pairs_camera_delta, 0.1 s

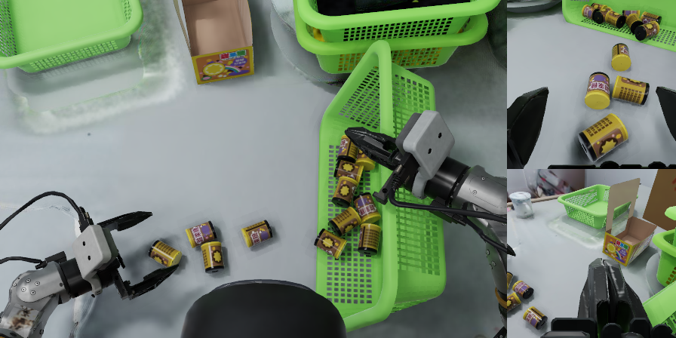R 119 -40 685, -77 -45 46, 59 -77 23, 0. L -134 102 817, 85 -34 40, 49 80 -35, 81. Camera 862, -3 -39 -92

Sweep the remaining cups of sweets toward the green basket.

R: position x=+5 y=+11 z=+20 rotation rx=-5.4 ry=+1.9 rz=+0.5 | L: position x=+10 y=+16 z=+28 rotation rx=-1.2 ry=+2.1 rz=+8.5 grip=+1
